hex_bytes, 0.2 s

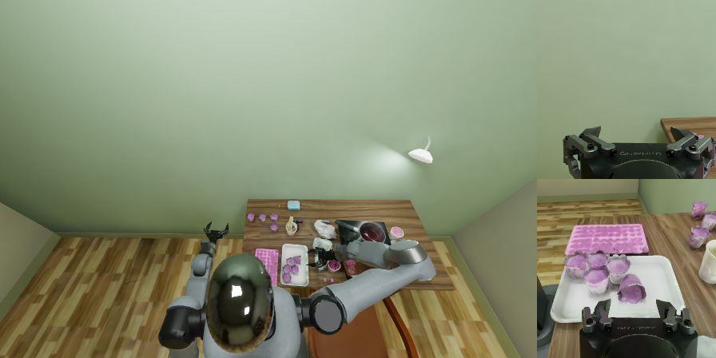R 194 1227 436, -76 64 12, 16 -1 99, 69. L -327 1121 623, 8 29 95, 100 1 -9, 102. Camera 1289, -2 76 65, 100 3 0

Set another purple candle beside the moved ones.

7FF80387B800800800523800800800800800800000
